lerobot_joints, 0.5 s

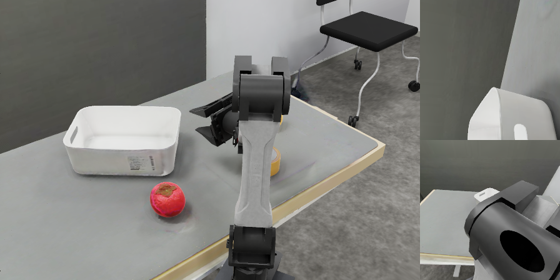R joints -68 103 38 50 -39 70, 325 280 125, 46 87 -20, 7 -26 -96, 51. Camera -570 -198 743, 75 37 -55, 44 -90 0
{"j1.pos": -68.1, "j2.pos": 102.6, "j3.pos": 37.8, "j4.pos": 50.1, "j5.pos": -39.2, "j6.pos": 69.8, "grip.pos": 69}

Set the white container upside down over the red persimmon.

{"j1.pos": -68.4, "j2.pos": 103.8, "j3.pos": 36.7, "j4.pos": 51.9, "j5.pos": -40.3, "j6.pos": 71.5, "grip.pos": 69}
